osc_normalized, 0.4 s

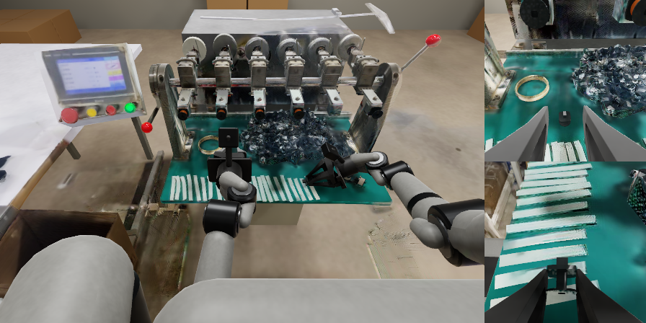R 550 -156 22, -1 85 -53, 100 2 0, 24. L 525 87 166, 98 0 -22, 0 -100 0, 30. Base. Camera 63 58 600, 70 0 -71, 0 -100 0

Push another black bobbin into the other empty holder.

[0.023, 0.029, 0.166, 0.014, -0.008, -0.032, 0.58, 0.000, 0.000, 0.000, 0.000, 0.000, 0.000, 0.34, 0.000, 0.000, 0.000]
